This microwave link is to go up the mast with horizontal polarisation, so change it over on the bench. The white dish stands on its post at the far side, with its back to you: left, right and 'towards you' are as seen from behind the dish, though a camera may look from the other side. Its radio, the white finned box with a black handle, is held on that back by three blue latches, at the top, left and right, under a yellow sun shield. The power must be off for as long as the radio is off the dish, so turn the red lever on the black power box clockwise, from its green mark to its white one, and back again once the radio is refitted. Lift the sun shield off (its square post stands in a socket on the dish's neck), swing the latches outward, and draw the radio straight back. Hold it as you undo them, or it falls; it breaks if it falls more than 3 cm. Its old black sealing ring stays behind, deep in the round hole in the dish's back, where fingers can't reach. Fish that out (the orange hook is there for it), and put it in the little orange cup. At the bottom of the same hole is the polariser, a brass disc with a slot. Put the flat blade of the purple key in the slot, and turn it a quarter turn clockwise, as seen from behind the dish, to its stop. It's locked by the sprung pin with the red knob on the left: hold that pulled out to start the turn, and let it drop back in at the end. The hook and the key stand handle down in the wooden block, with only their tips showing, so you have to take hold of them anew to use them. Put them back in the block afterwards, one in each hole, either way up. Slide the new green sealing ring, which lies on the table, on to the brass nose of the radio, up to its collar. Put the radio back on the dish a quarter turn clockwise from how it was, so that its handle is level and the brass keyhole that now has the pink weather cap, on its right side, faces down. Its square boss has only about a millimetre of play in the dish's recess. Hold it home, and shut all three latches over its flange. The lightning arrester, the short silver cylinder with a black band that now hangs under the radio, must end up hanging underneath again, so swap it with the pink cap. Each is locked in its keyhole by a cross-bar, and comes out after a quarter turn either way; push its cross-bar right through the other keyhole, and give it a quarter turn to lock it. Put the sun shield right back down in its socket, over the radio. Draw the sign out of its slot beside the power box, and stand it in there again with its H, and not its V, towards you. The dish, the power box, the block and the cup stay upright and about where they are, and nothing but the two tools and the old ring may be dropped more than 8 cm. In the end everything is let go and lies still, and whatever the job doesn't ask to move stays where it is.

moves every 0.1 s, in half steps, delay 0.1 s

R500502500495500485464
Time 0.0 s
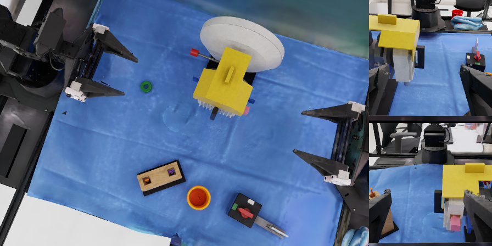C578 R549650277404503528528500596070 L469655304595510469469499405069

R500502500490500469464
R497498499488500460478
R499494496487500458500
R489524472476494455500
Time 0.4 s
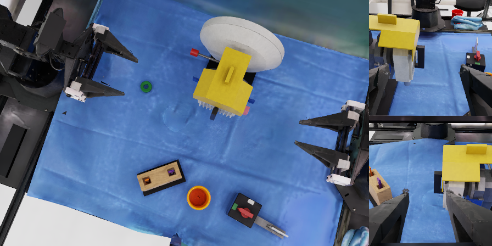C578 R549652277408527528529500596035 L469655304594510469469499405069

R476556444464488452500
R467580422458486446500
R466582416459488444500
R468584418465492442500
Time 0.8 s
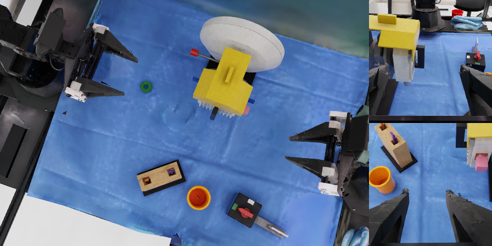C578 R546666267422561513527515595035 L469655304594510469469499405069

R469582420470494438500
R469582420476498436500
R471580419480502437500
R470580417486506435500
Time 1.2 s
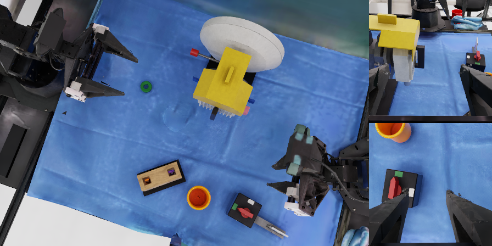C578 R541683254453588500536519591035 L469655304594510469469499405069

R469580415491506436500
R469584413499508435500
R469584413503512436500
R479550439505506461500
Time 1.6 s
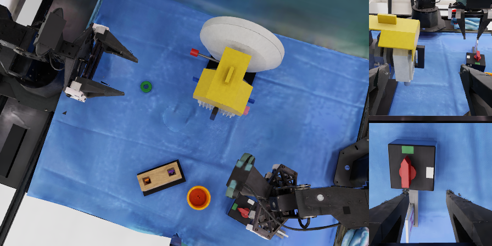C578 R537700240493600500549504587035 L469655304594510469469499405069

R490512469502500485500
R493488490
R492484494
R492484496
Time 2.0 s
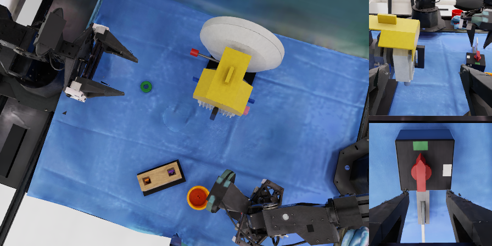C578 R536704236502600501550498587035 L469655304594510469469499405069

R494484495
R497486497
R497488497
R497490499
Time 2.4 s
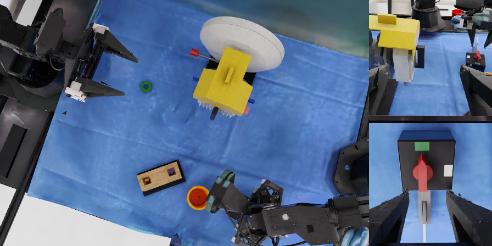C578 R535703236501600500550499587035 L469655304594510469469499405069

R499494498
hold
hold
hold
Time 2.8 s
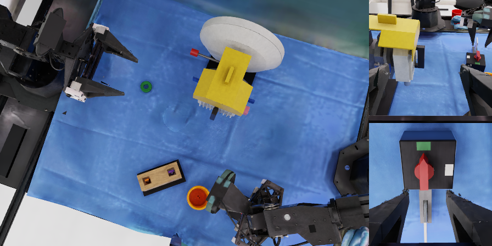C578 R535702236500600500550500587035 L469655304594510469469499405069

hold
R499516498
R496530495
R499538496
R503544497
R506536500
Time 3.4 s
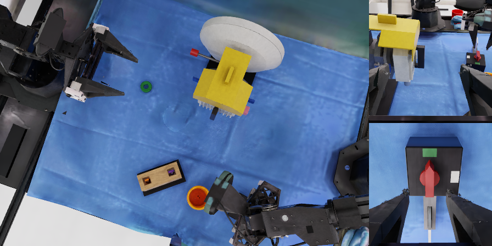C578 R533705235498600500549501587035 L469655304594510469469499405069

R508532500
R509530501
R509532501
R511534503
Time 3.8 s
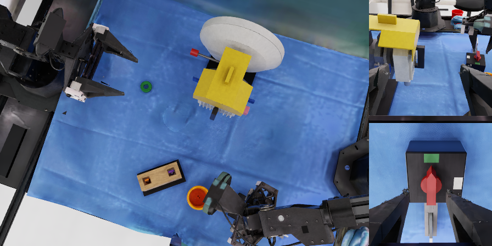C578 R533708235497600500549501587035 L469655304595510469469499405069

R511532501
R511528503
R511522503
R511520503
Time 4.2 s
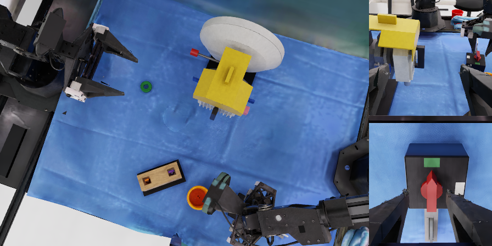C578 R533710235497600500549501587035 L469655304595510469469499405069

R511518503
R511516503
R506512500
R505510503
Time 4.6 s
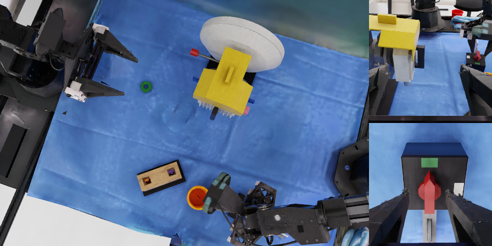C578 R534712235499600500549500587035 L469655304595510469469499405069

R503504501
hold
hold
hold
R502500499500500500466
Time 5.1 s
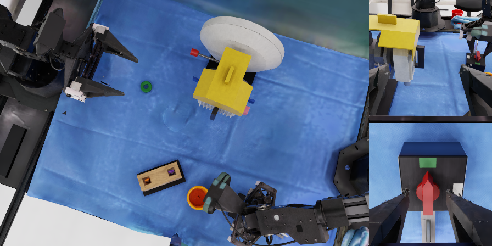C578 R534712235500600500549500587035 L469655304594510469469499405069

R500498500499500503466
R500498500499500503480
R500498500500500500491
R500500500500500500491
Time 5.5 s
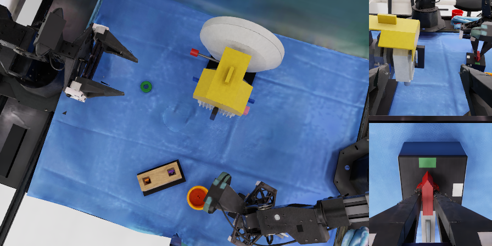C578 R534712235500600500549500587010 L469655304594510469469499405069

R500498500500500500491
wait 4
R498498501500530500491
R500498500498560501491
R497498499498576501491
R500500500497580499491
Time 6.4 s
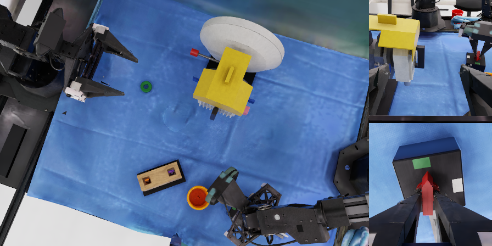C578 R534712235500600500569500572010 L469655304594510469469499405069

R500500500498580501491
R497498499498580501491
R499498498498578501491
R498498501498578501491
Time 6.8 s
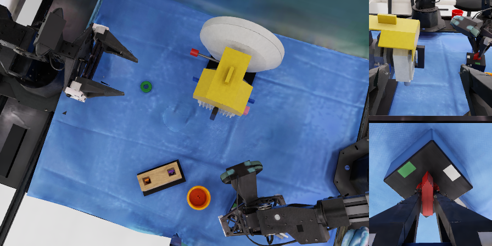C578 R535712235500600500596500528010 L469655304594510469469499405069

R499498503498580501491
R498498501498580501491
R498500501498580501491
R500500500498580501491
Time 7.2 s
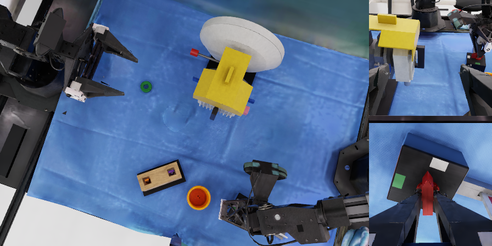C578 R535712235500600500595500470010 L469655304594510469469499405069

R498498501499550503491
R500498500499518503491
hold
hold
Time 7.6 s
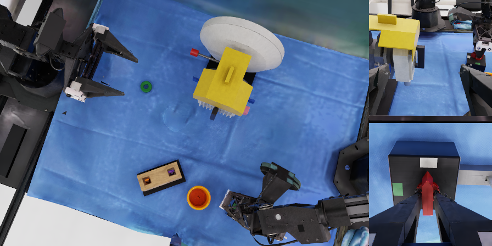C578 R535712235499600500587501451010 L469655304594510469469499405069

hold
hold
R498498501500502500521
R501500502500502500521
R498500501500500500516
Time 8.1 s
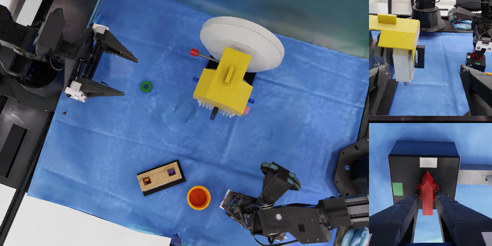C578 R534712235499600500587501450028 L469655304594510469469499405069

hold
R501470502
R500440500
R512444492500468500500
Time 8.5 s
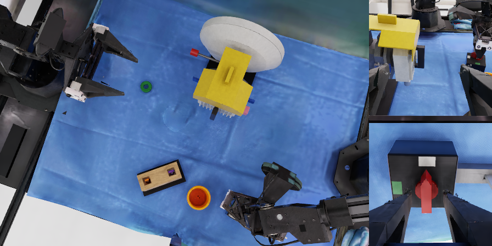C578 R535708235500600500587500450029 L469655304594510469469499405069

R524462484501436502500
R536482474503414501500
R545494469502406499500
R549502468504402499500
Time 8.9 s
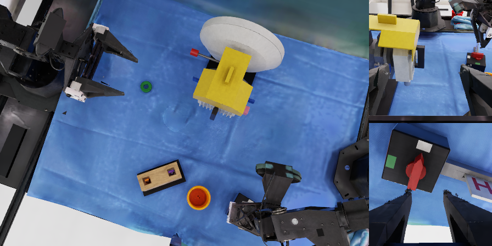C578 R539703233499600499599501487029 L469655304594510469469499405069

R550504472504400499500
R549504470502400499500
R547506471502400499500
R548506472503402501500
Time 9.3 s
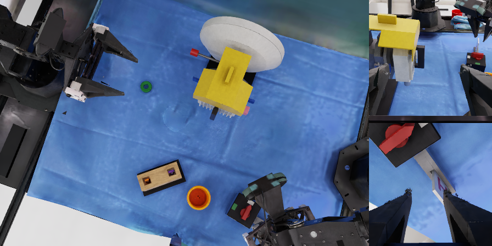C578 R548703227500600499583500556029 L469655304594510469469499405069

R548508472502402499500
R530506482502438499500
R513506490502474499500
R503504497500494500500
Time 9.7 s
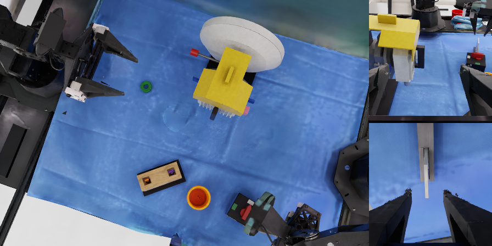C578 R554703223500600499553500585029 L469655304594510469469499405069

R502506499
R501504497
R502504499
R502504499
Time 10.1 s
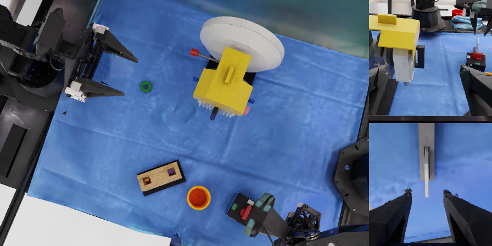C578 R554703223500600499553501585029 L469655304594510469469499405069

hold
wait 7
R498518501
R499532498
R500534500
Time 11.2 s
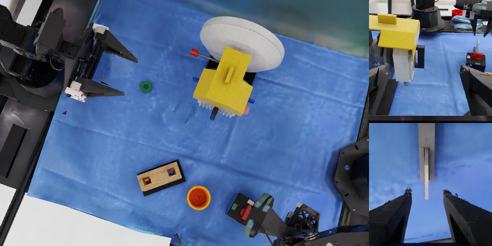C578 R554706223500600499552500585029 L469655304594510469469499405069

R497530499498500501500
R497522499
R498520501
R501518502
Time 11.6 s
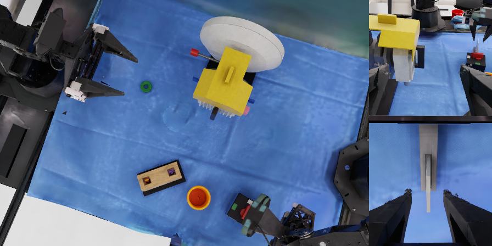C578 R554711223500600499552501586029 L469655304594510469469499405069

R501516502
R501516504
R498514501
R500510500
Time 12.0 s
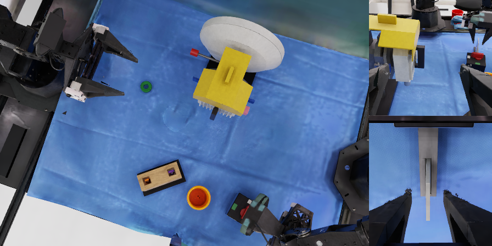C578 R554713223500600499552501586029 L469655304594510469469499405069

R501506502
hold
hold
hold
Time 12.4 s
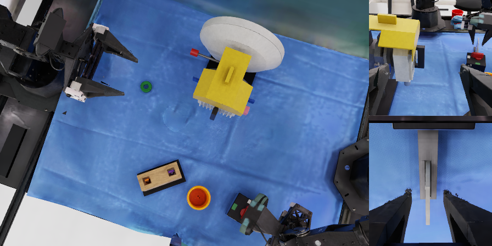C578 R554714223500600499552501586029 L469655304594510469469499405069

R500500500498500501471
R501500502498500501471
R499498503501500502484
hold
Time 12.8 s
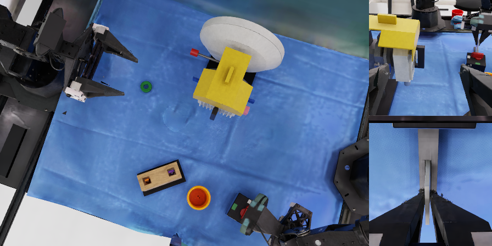C578 R554715223500600498551501586003 L469655304594510469469499405069

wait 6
R497494499
R493488498
R492480496
R492472494
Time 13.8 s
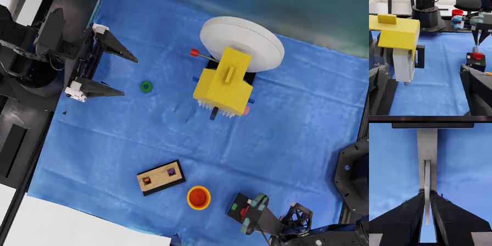C578 R554714223500600499551500586003 L469655304594510469469499405069

R496462495
R499452496500500500498
R499462496501460502498
R494480495501420502498
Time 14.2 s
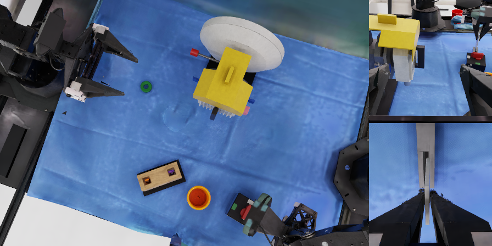C578 R555708224501600500545499589003 L469655304594510469469499405069

R492490496501398502498
R492492494499396503498
R491494492499394504498
R491494492499394504498
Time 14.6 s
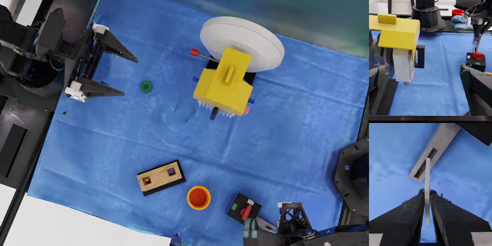C578 R555707224502600501479500598003 L469655304594510469469499405069

R494494494499394503498
R494494494499394503498
R496494493499394503498
R496494493499394503498
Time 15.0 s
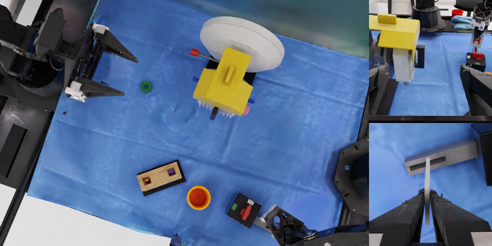C578 R555707224501600501421500561003 L469655304594510469469499405069

R495494491499394503498
R496496493501394502498
R496496493501394502498
R496496493501394502498
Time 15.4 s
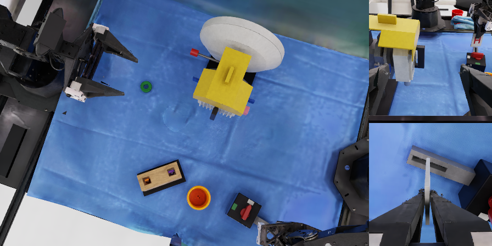C578 R555707224501600501400501496003 L469655304594510469469499405069

R498498492499394503498
R496496493499394503498
R498498494500396500498
R501500496500396500498
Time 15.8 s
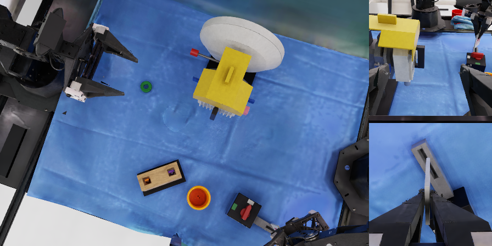C578 R554707224499600501421500439003 L469655304594510469469499405069

R501506496500436500498
R503512495497476499498
R503518497
R501520497
